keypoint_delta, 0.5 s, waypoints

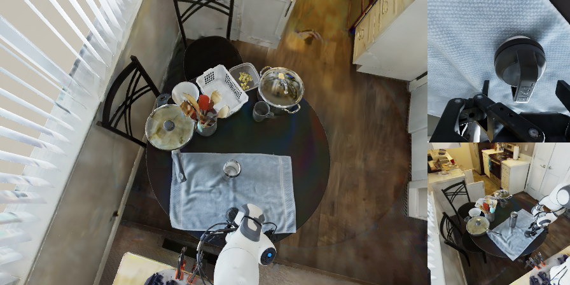R 97 1154 -64, -25 90 34, -80 0 -60, 87. Camera 1228, -1 96 26, 100 1 0

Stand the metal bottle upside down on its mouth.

R509467496497498508491496500
